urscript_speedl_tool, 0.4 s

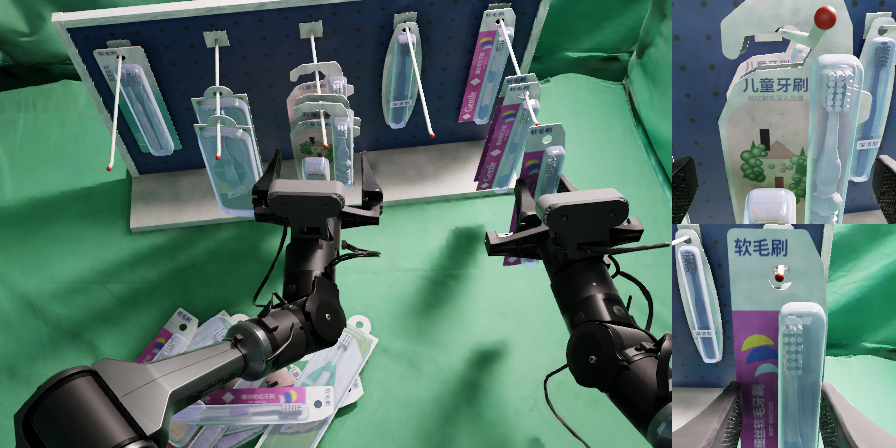R 217 653 408, -11 23 97, 99 -1 11, 40. L -35 683 470, 5 1 100, 100 0 -5, 98. Camera 908, -2 87 49, 100 2 0

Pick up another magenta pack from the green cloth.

speedl(in_tool([-0.001, 0.000, 0.014, -0.01, 0.00, 0.00]), a=5) # right
rq_move(182) # right
speedl(in_tool([-0.003, 0.014, -0.095, -0.10, -0.06, 0.04]), a=5) # left
rq_move(2) # left
